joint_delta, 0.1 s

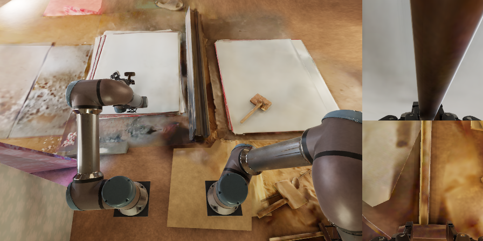R joints -30 -68 117 -131 -95 -37, -150 -688 84, -1 16 -99, 99 13 1, 46. L joints 92 -26 87 -203 -92 2, 841 375 18, 79 -1 -61, 1 100 0, 23. Camera -133 -41 1069, 51 2 -86, -1 -100 -2

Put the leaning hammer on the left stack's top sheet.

R495532499473501508500 L500518489492505497482
